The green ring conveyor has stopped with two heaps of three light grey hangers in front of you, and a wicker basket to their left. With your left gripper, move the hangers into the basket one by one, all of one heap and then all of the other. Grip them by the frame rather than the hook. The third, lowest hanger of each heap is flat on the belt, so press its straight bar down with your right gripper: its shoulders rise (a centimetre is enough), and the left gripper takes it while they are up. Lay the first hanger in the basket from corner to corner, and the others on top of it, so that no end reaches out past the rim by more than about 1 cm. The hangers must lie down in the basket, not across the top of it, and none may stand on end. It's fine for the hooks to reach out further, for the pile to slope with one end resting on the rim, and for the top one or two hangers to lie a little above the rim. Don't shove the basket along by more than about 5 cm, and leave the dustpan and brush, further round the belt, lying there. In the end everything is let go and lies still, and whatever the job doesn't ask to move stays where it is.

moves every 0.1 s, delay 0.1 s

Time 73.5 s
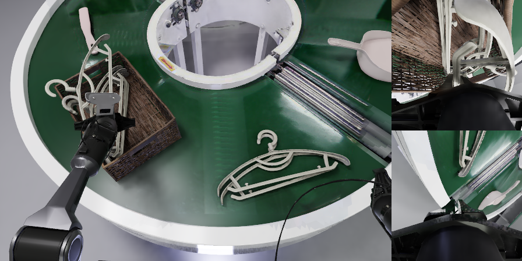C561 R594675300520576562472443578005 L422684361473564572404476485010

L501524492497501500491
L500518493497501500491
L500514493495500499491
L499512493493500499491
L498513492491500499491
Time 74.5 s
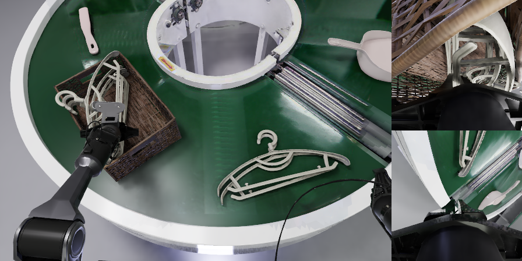C561 R594675300520576562472443578005 L422694358476572565403476491010

L499509500492498499491
L499506500494498499491
L499503499496498499491
hold
hold
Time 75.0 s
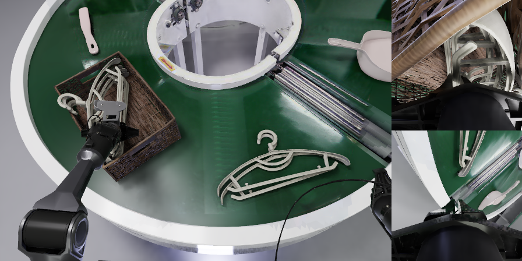C561 R594675300520576562472443578005 L421696358475576560404475491010

hold
hold
hold
hold
hold
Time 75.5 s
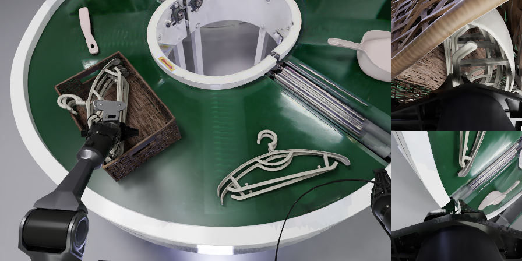C561 R594675300520576562472443578005 L421696358475577559403476491010

hold
hold
L500500499500500500514
L500500499500500500510
L501500499500501500506
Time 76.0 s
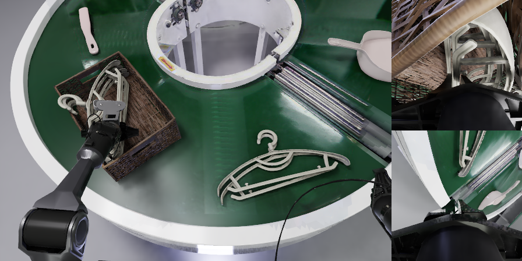C561 R594675300520576562472443578005 L421696358475577559403476491020

hold
hold
hold
L502484500
L505467500
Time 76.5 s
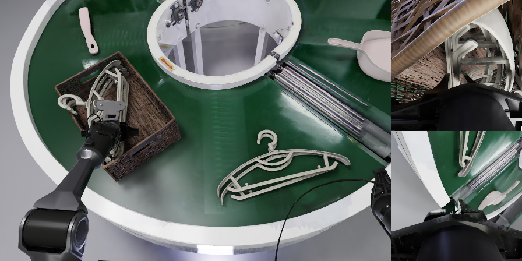C561 R594675300520576562472443578005 L422696358475577559403476491020

L518460499500504499500
L530460497499507498500
L541471494498511497500
L544479492497513496500
L543483491497514496500
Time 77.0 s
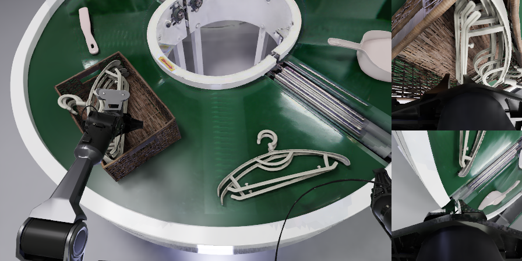C561 R594675300520576562472443578005 L430683357482578559402479498020

L544486492497514495509
L545487493497515495509
L546488493497515495505
L547491494497515495500
L548494495497515495500
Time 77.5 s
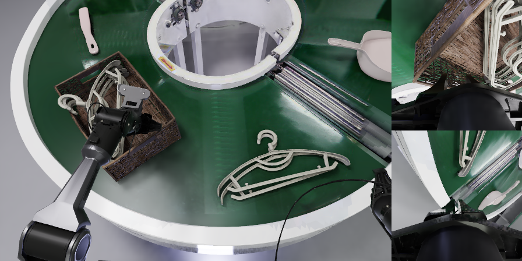C561 R594675300520576562472443578005 L449677354500582557403486520028

L548497496497515495500
L548502496496515495500
L549504496496515495500
L549504497496515495500
L550505496496515495500
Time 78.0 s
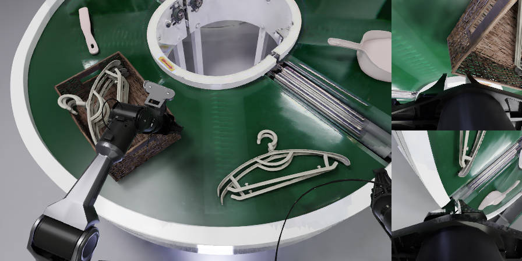C561 R594675300520576562472443578005 L466676352516584553409492540028

L550505495496516495500
L550506494496515494500
L550506493496515494500
L550506492496515494500
L550506491496515494500
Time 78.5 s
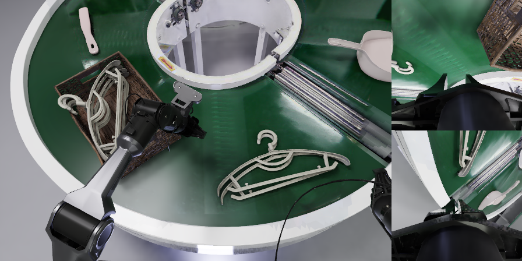C561 R594675300520576562472443578005 L482678350528585545418497557028

L550507489496515493500
L550507487495515493500
L550506486495515493500
L550506485496515493500
L550505483496515492500
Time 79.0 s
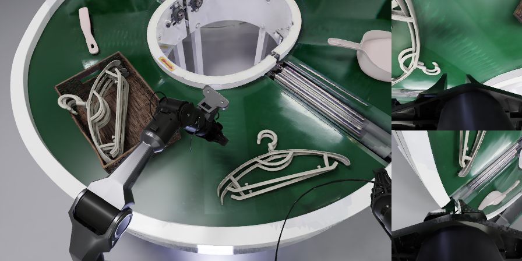C561 R594675300520576562472443578005 L502683347541585533432505574028

L549505481496514492500
L548505479496514492500
L548505477495515492500
L547504476495515492500
L546504474495515491500
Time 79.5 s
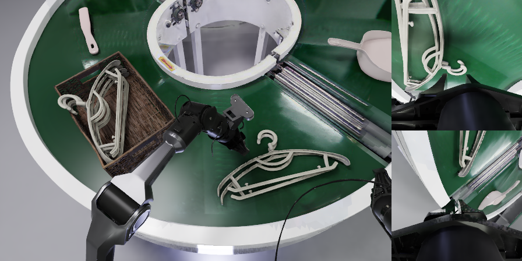C561 R594675300520576562472443578005 L516689342550584522447510584028

L546504472495514491500
L545504471495514491500
L544505470495514491500
L541505469495513491500
L537503471495512491500
